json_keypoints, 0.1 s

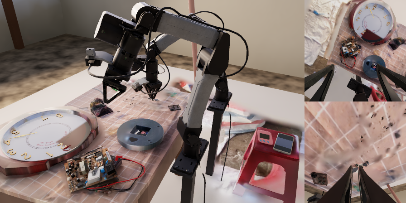R 312 -63 32, 0 0 -100, 83 -56 0, 17. L 222 394 296, 41 20 -89, 47 -88 2, 98. Camera -200 939 644, 39 -77 -50, -89 -45 -1
{"right": {"points": [312.2, -63.0, 151.7, 296.9, -52.6, 31.7, 327.5, -73.3, 31.7]}, "left": {"points": [172.9, 370.1, 403.0, 249.9, 342.3, 297.1, 194.2, 446.6, 295.3]}}

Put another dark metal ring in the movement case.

{"right": {"points": [311.9, -64.3, 152.7, 296.8, -54.3, 32.7, 326.8, -74.3, 32.7]}, "left": {"points": [172.9, 370.1, 402.9, 249.9, 342.3, 297.1, 194.3, 446.6, 295.3]}}
